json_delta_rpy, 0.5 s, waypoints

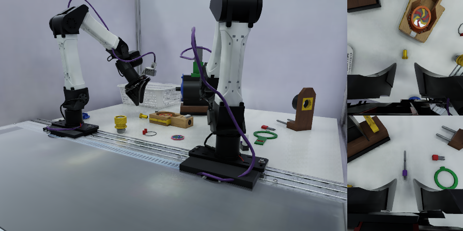R 319 -188 56, 90 -9 -43, -10 -99 0, 50. L 284 209 83, 21 -54 -82, -94 -35 -1, 55. Camera -598 -497 284, 83 50 -23, 51 -86 0

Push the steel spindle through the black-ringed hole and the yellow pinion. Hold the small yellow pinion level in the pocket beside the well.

{"right": {"position": {"x": -0.1, "y": -0.1, "z": -0.1}, "grip": 0.59}, "left": {"position": {"x": 4.7, "y": -6.8, "z": -16.6}, "rotation": {"roll": -2.1, "pitch": -1.1, "yaw": -0.3}, "grip": 0.63}}
